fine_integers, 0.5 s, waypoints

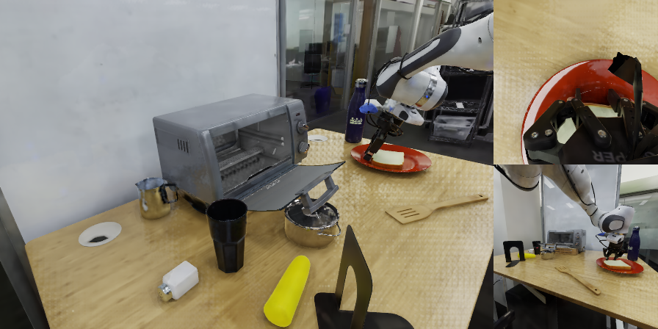R 676 -431 22, 34 14 -93, 34 -94 -2, 50. Camera 312 519 411, 66 -63 -41, -70 -72 -3
67604,-43060,2188,-29648,-5205,-5529,4966

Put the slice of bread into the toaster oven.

62684,-45250,2188,-29828,-4860,-5788,4981
